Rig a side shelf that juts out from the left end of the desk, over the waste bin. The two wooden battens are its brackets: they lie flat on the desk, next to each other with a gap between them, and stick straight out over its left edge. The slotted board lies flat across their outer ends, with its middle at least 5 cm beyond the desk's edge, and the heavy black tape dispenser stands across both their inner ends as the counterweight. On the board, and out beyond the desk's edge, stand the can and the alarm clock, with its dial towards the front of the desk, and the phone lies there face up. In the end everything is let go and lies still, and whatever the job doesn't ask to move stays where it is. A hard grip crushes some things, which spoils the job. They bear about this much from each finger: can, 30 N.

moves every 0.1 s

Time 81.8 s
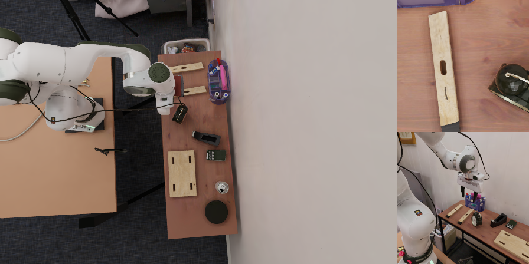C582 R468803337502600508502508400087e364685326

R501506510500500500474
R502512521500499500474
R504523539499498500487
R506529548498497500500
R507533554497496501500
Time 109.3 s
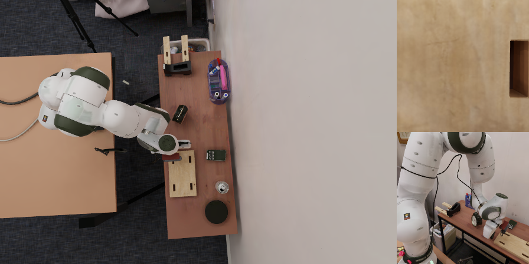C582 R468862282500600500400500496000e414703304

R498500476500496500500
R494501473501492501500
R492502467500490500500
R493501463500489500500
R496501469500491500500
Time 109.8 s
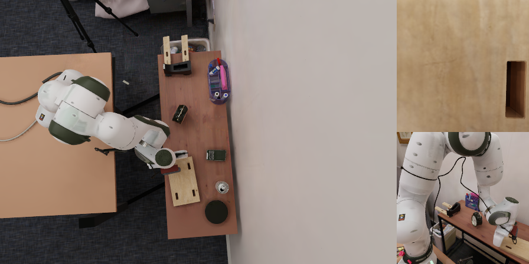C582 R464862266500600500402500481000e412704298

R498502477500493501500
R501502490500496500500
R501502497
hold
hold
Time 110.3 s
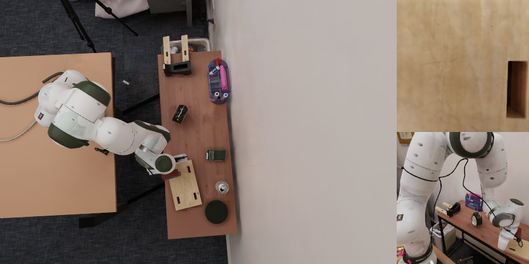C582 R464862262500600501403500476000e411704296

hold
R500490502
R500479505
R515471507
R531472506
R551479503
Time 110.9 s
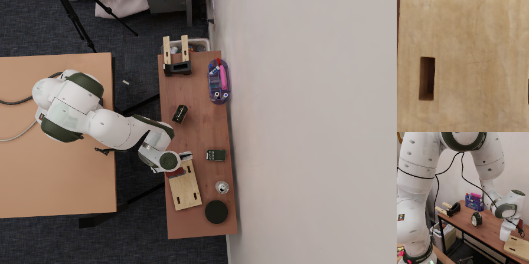C582 R474851264501600500403501476000e409702300

R559482500
R559494499
R554504499
R535525499
R521537498
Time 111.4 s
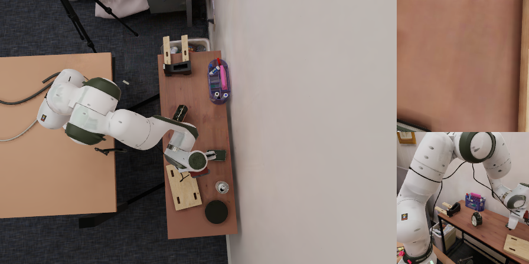C582 R499854265500600501403500476000e420711299

R506535498
R503524498
R494507498
R487501497
R477499498499494500500
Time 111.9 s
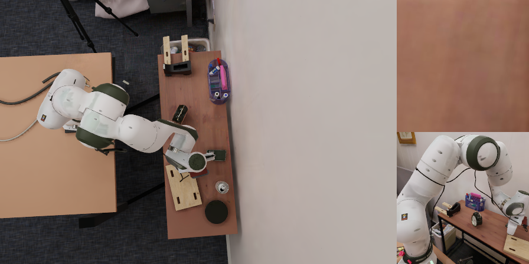C582 R497863264500600501403500474000e424716296

R471498500499489500500
R465498500500486500500
R463499498500485500500
R462499494500485500500
R462499494500484500500
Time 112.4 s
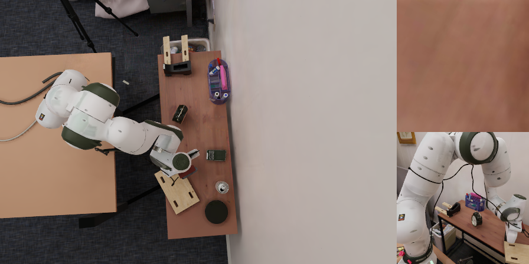C582 R479863263499600500414500449000e417710295

R464498492500484500500
R464498489500485500500
R471499490500488499500
R478499492500490499500
R490499497500495500500
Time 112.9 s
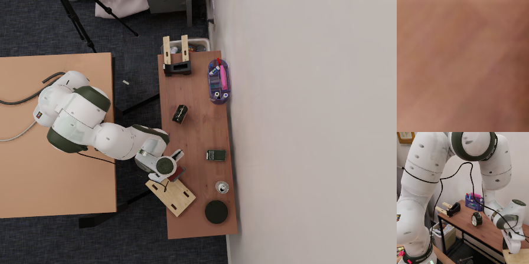C582 R464863258500600501427500431000e411706292

R497499500
hold
hold
hold
hold
R502486502501496502540
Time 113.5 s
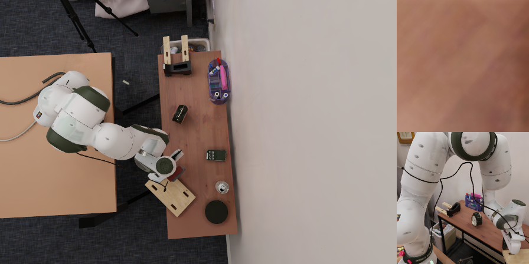C582 R464862258499600501428500430006e410705292

R504474504502493505540
R504459505507480514540
R500457505512468521524
R500460502514466524510
R497467501514465523500
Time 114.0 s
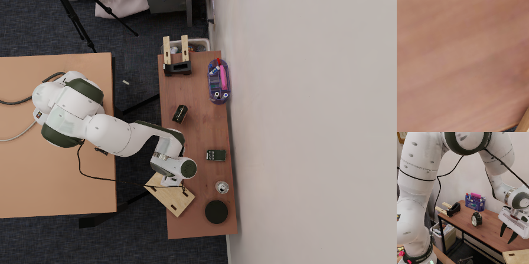C582 R463842261466594510470499405055e408703296

R494474501514465522500
R494474500515465522500
R493473498515465522500
R492474498515465521500
R491477498515465520500
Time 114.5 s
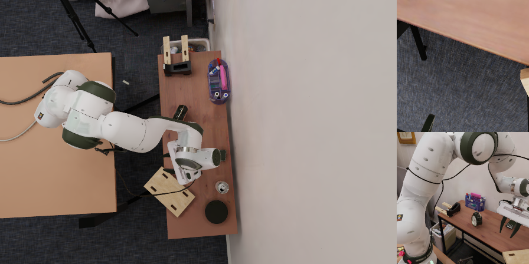C582 R459828260429570497532528409055e417709296

R490477498515465521500
R490478497514464521500
R490479496513464521500
R487479496512464520500
R484479495511463520500
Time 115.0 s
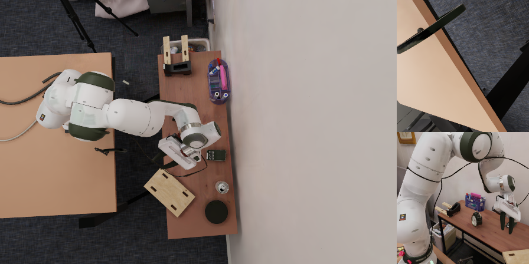C582 R453816258421545459560566455055e418707303

R481487495510462520500
R479496495508462520500
R482512495505462521500
R488521495504461521500
R493529497500461520500
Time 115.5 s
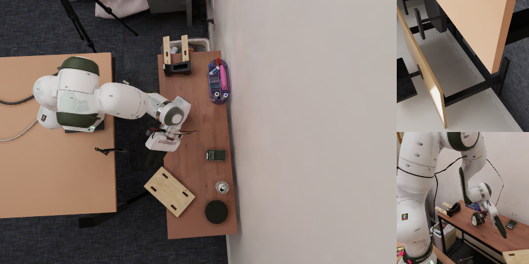C582 R446818256453525415542591503055e413701310

R495528497497461519500
R497532498494461519500
R498536498491461519500
R498544497488463516500
R498552498487465514500
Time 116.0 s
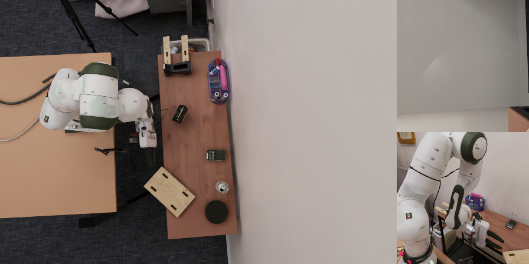C582 R445837256517504402503600505055e425713310

R500560498492481507500
R500563497498496501500
R506547499
R502531500
R496512500
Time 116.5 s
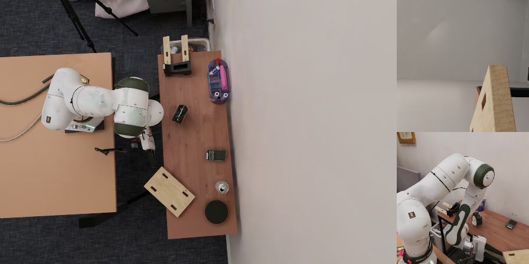C582 R445861256527501404499600501055e442741309

R498503500
hold
hold
hold
hold
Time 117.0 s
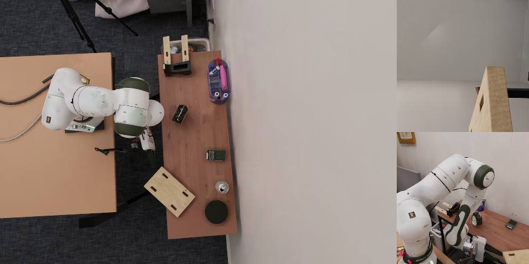C582 R445861255527500404499600500055e442741309

hold
hold
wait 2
R503500491
R506500482
R509501472
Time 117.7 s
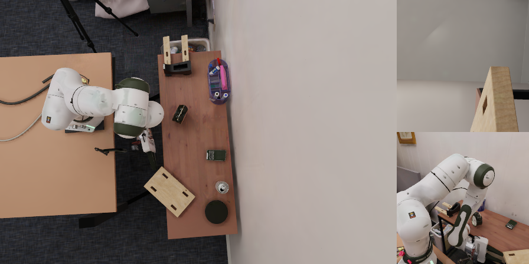C582 R446861251526500403499600500055e442741308

R510502469
R508502474
R507502480
R504502491500499500460
R502501497500499500460
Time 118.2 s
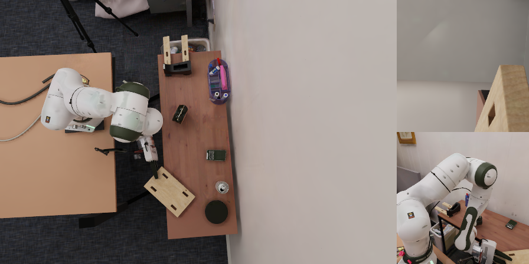C582 R449861241526500403499600500031e441740304

R501501500500499500460
R500501500500499500479
R500501500500500500481
R500501500500500500481
R500501500500500500481
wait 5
R501490500
R501479500
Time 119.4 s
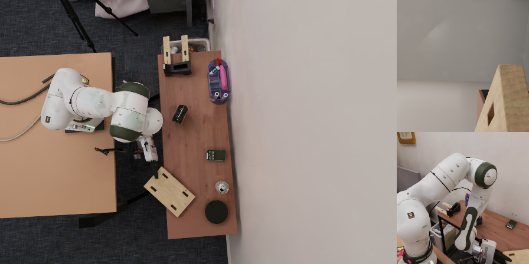C582 R449860241526501404499600501020e439737305

R500456502
R499440502
R498433513
R498432521
R498440537
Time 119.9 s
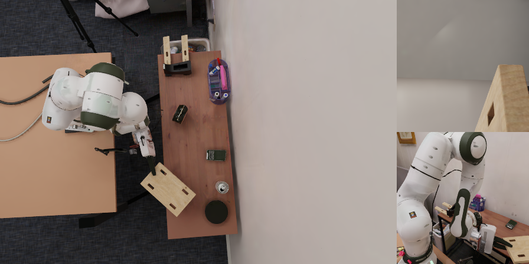C582 R450831248527501404499600501020e424711313

R497449546
R497466558499499500490
R497476564
R496487567498497499490
R497492568498496499490
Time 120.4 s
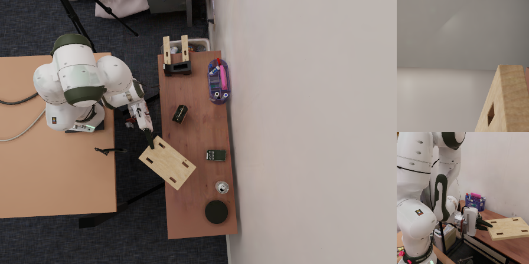C582 R449819280532502405498600501020e411699329

R497497567498494499490
R498497567499494499490
R499497567498493498490
R498497567499493499490
R498498567498492499490
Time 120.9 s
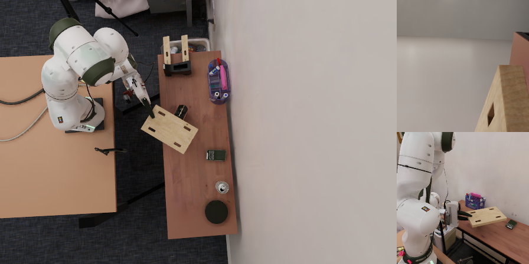C582 R449820317546502411498600501020e412703345

R498498567499492499490
R499497566498491498490
R499497567498491499490
R499497567498491499490
R499498567499491499490
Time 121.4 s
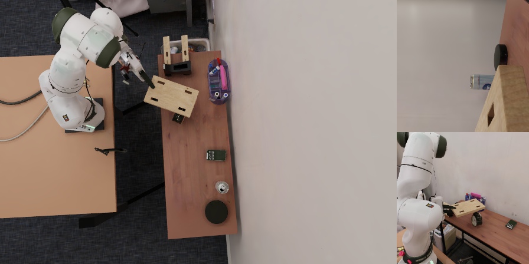C582 R449822354562502421498600501020e412710360

R500497567499490499490
R500497567499490498490
R501497568499490498490
R501498568498491499490
R501500568498491499490
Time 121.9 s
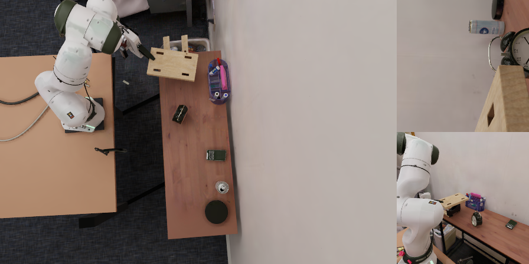C582 R449823391576502435498600500020e409719374

R501499567499491498490
R502507566499492498490
R502512566499493498490
R502526558499494498490
R501535551499494498490
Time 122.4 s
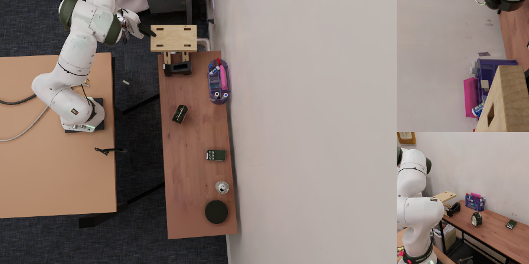C582 R449833424585501447498600500020e405735388

R501542533499495499490
R502543521499497499490
R503530508
R503519505500499498490
R501504502
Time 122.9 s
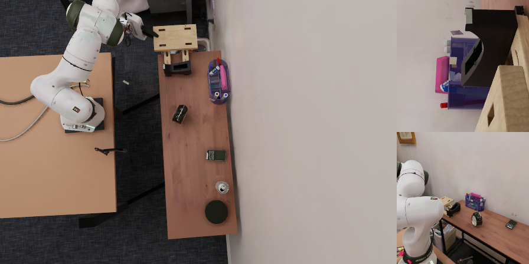C582 R449852432587501452498600499020e402752396

R500497501
R501494500
R501494499
R501494499
R500497499
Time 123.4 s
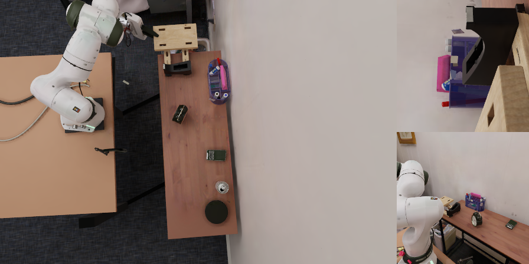C582 R449851432588500452499600499020e401753396

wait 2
R500505500
R500511500
R500513500
R500511501
R501506502
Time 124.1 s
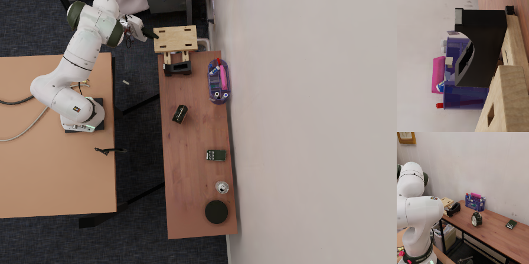C582 R449855432587500451500600499020e401756397

R501504502
R501503501500500500527
R501502501500500500527
R500502501500500500520
R500504501
